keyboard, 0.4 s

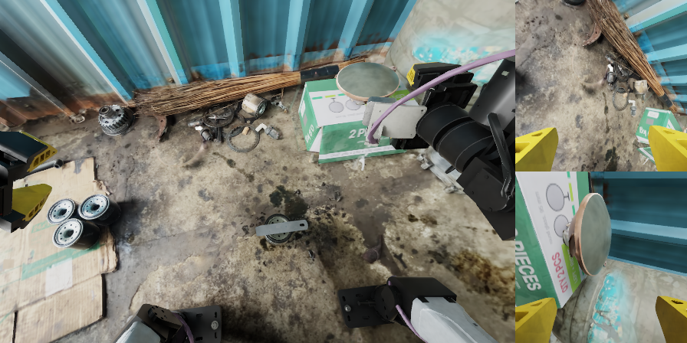R 266 283 290, 2 39 92, -7 -92 39, 76. L -324 258 137, 8 65 75, 51 -68 53, 68. Camera 549, -3 89 45, 100 3 0

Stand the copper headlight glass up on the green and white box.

esc
